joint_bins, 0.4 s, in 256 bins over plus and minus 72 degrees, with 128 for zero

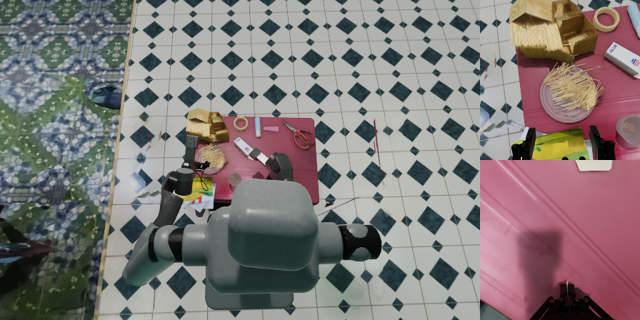R joints 4 -3 -19 -76 -68 64 64, 323 -105 16, 0 1 -100, 66 -75 -1, 1. L joints 18 31 11 -124 -50 60 32, 364 233 188, 56 -9 -83, -16 -99 0, 70. Camera -26 57 1344, 32 -1 -95, -1 -100 0

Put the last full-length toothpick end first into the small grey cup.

111 129 130 98 140 110 123 0 128 128 128 128 128 128 128 255
